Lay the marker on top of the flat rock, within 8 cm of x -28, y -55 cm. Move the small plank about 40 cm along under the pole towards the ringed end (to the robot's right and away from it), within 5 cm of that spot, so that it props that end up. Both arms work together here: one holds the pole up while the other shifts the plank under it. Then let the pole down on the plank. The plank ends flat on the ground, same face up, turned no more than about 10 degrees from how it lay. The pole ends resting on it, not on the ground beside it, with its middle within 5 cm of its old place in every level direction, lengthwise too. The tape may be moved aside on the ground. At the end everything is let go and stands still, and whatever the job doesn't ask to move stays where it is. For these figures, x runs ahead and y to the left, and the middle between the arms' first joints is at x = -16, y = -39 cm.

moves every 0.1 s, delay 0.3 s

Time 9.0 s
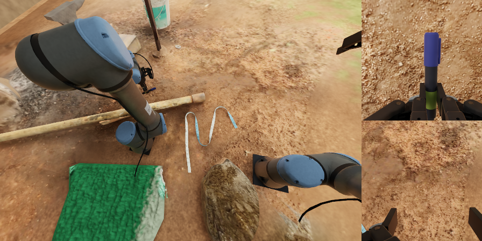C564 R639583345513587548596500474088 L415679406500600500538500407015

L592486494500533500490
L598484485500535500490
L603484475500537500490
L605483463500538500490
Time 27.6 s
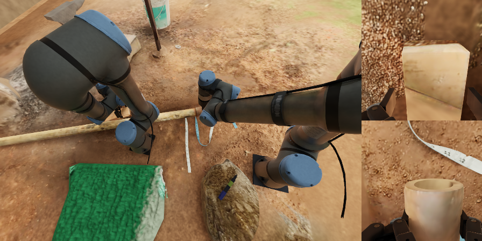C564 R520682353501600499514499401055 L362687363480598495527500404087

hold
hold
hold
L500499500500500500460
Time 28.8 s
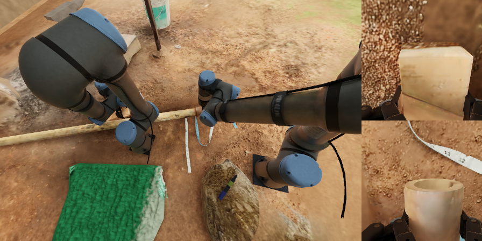C564 R520682353501600499514499401055 L362688362480598494527500404069

L500496500
hold
hold
hold
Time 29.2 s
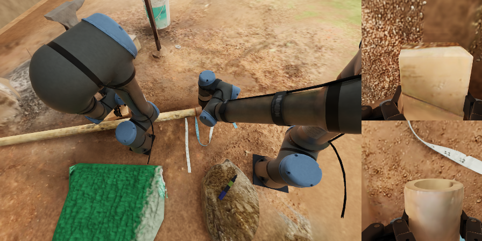C564 R520682353501600499514499401055 L362683362480598494527500404069

L501500502
L506500507
L515500516501500499490
L524500523
L533501529501500498490
L542501533500500498490
L551501535500500497490
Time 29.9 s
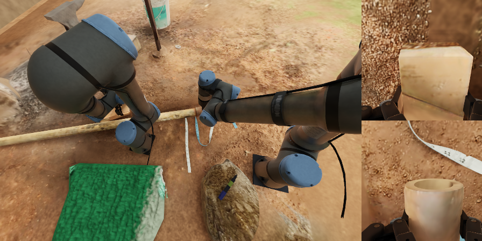C564 R520682353501600499514499401055 L366683366480598495528501404069

L560500535
L567501532
L574501528500500499490
L579501521
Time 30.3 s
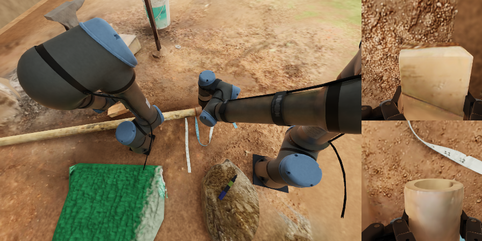C564 R520682353501600499514499401055 L382683378483598496528500404069

L582501514
L583501507
L581501500498500501490
L578501494
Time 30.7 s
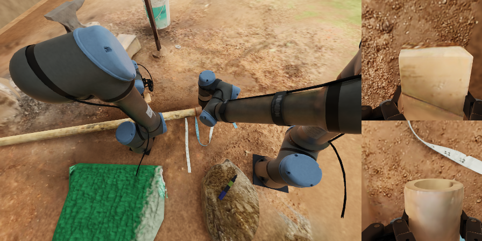C564 R520682353501600499514499401055 L409683387484599496528500404069

L572501488499500502490
L565502484
L556501482500500502490
L545501483
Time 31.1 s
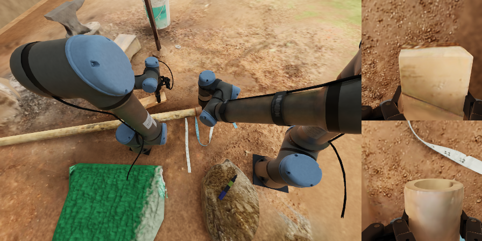C564 R520682353501600499514499401055 L438683387483598494528499404069

L533501486
L519501491499500501490
L508501495
L502500498
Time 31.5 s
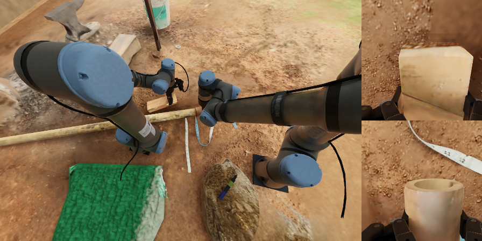C564 R520682353501600499514499401055 L457684381481598495528500404069

hold
hold
hold
hold
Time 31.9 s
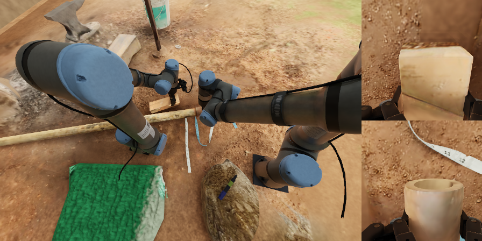C564 R520682353501600499514499401055 L461684379480598494528500404069

L500505500
L500514500
L500517500
L500512499
L500504499
L500501499
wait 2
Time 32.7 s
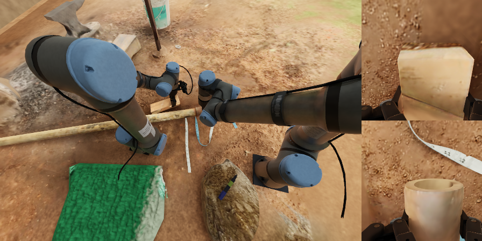C564 R520682353501600499514499401055 L461688379480598494528500404069

L499501498
L499501499
L500501499
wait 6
L500501499500500500519
L500500499500500500519
L501494499500500500519
L502488499500500500514
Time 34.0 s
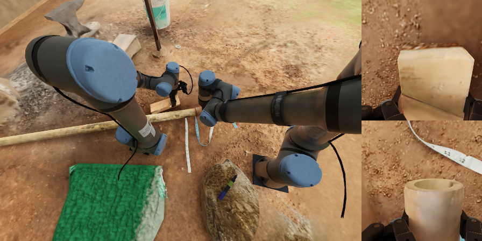C564 R520682353501600499514499401055 L461688379480598494528500404069

L503483501
L504484502
R500499500 L504484502
L504485501
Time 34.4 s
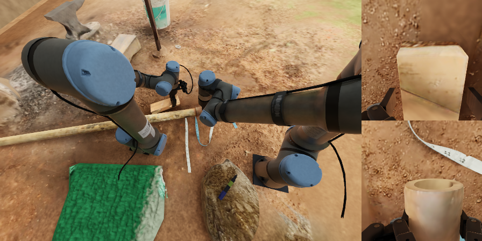C564 R520682353501600499514499401055 L461685379480598494528500404087

L499485502501500498500
L495485503501500496500
L492485503502500495500
L492486502501500495500
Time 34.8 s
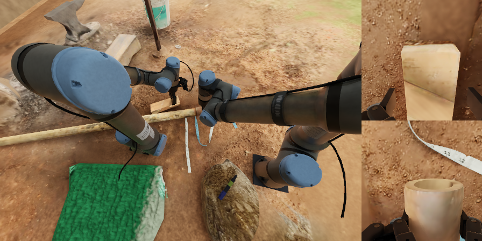C564 R520681353501600499514499401055 L463680380480598494528500404087

L492487502502500495500
L491487503501500495500
L492487503502500495500
L492488503501500495500
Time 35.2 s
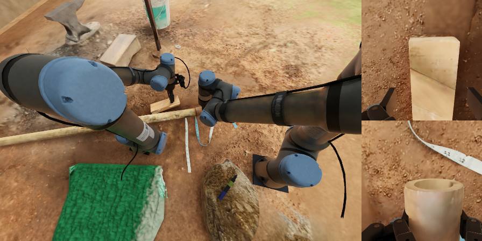C564 R520681353501600499514499401055 L460675381486599496528500404087

L494490502501500496500
R501494500 L496488501
R501488500 L499486500
R501484501500500499490 L500483501
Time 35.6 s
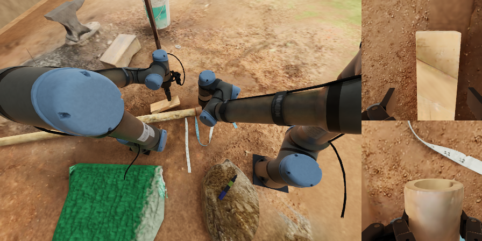C564 R520681353501600499514499401055 L457670382492600498528500404087

R501484501 L500483500
R502484501 L500483500
R502484500 L500483500
R502487500500500499490 L500485501
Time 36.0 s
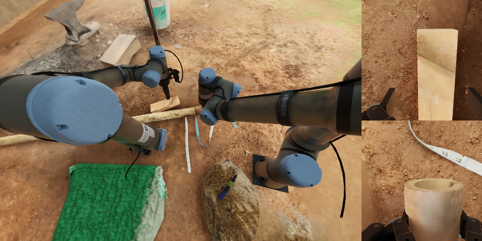C564 R520677353502600499514499401055 L457665382493600498527500404087

R501492500 L500491501
R501497500 L500496500
hold
hold
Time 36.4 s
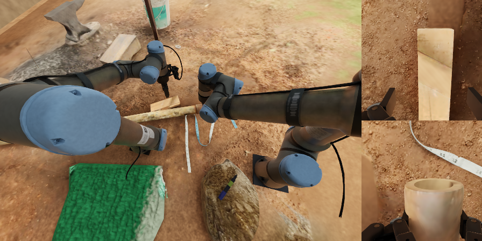C564 R521672353502600499514499401055 L457660382493600498527500404087

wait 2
R497502511
R488505537500498500490
R479511571500496501490
R478518593499495501490
R486523592499495501490
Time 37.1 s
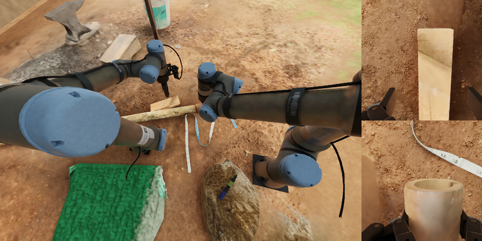C564 R520672355503600499514499401055 L457659382493600498527500404087

R494520566499497501490
R500512531
R501505507
R501502500
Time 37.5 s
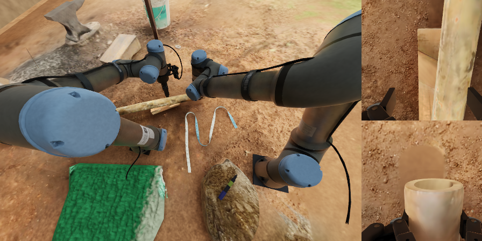C564 R513677385502600499520499402055 L457659382493600498527500404087

R501502500
R501502500
R501502500
R501502500
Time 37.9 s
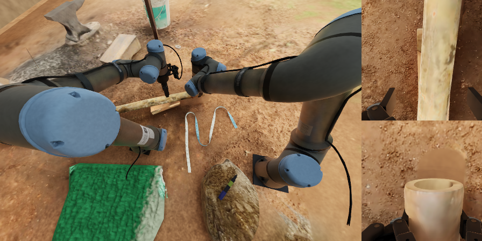C564 R513679390501600499521499402055 L457659382493600498527500404087

R501502500
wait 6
R501501500500500499533
R501501500500500499533
R501495499500500499533
R499489499500500500525
R499483499500500500513
R498482500
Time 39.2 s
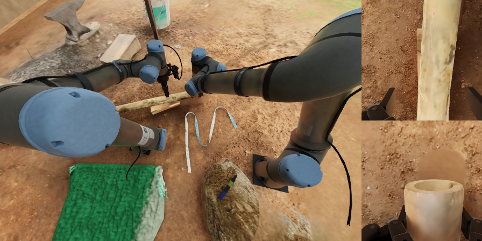C564 R514679390502600499521499402068 L457659382493600498527500404087

R499482500
R499483500
R499483500
R499483499
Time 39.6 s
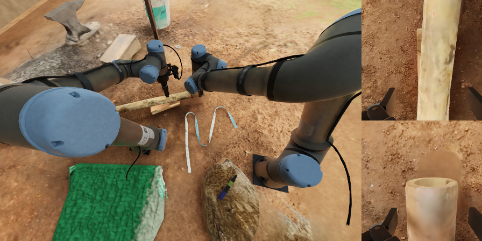C564 R514674390502600499520498402087 L457659382493600498527500404087

R499482499
R499481499
R499481500
R499482500
